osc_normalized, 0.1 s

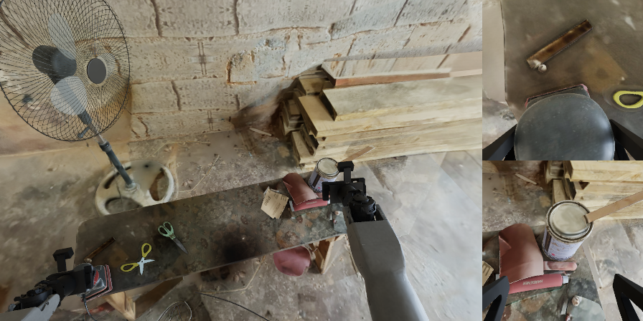R 607 -284 254, 79 -8 -60, 2 -99 16, 89. L 333 589 115, 50 12 -86, 22 -98 -1, 72. Base. Camera 161 61 978, 60 0 -80, 0 -100 0

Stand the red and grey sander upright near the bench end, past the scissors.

[0.000, 0.000, 0.000, 0.000, 0.000, 0.000, -0.99, 0.008, -0.005, -0.024, -0.001, -0.010, -0.002, 0.30, 0.000, 0.000, 0.000]
